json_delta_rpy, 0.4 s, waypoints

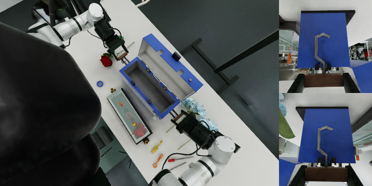R 386 -220 192, -7 78 -62, -100 -10 -1, 64. L 339 254 194, 8 -84 -53, 100 9 0, 64. Camera 202 -124 894, 12 18 -98, 82 -58 0

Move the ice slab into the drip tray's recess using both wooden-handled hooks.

{"right": {"position": {"x": -0.8, "y": 12.8, "z": -8.0}, "rotation": {"roll": 0.2, "pitch": 0.1, "yaw": 0.1}, "grip": 0.64}, "left": {"position": {"x": 1.3, "y": -15.6, "z": -8.0}, "rotation": {"roll": -0.1, "pitch": 0.1, "yaw": -0.2}, "grip": 0.63}}
